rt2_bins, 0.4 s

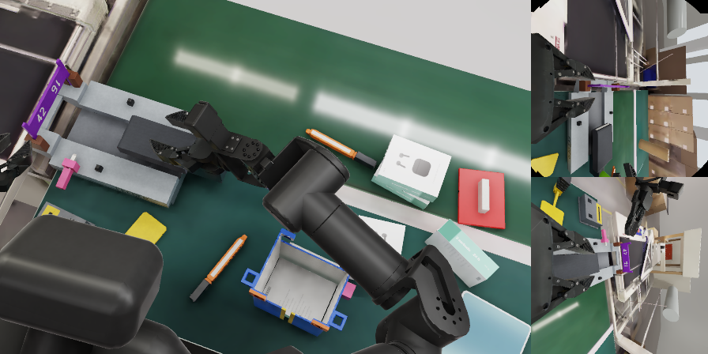R 412 110 203, 16 87 -48, 98 -17 1, 50. L 298 369 183, 86 1 -50, 0 -100 -1, 41. Camera 51 -217 1200, 32 11 -94, 34 -94 0

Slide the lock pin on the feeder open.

0 128 128 128 128 128 128 137 114 107 103 128 127 130 158
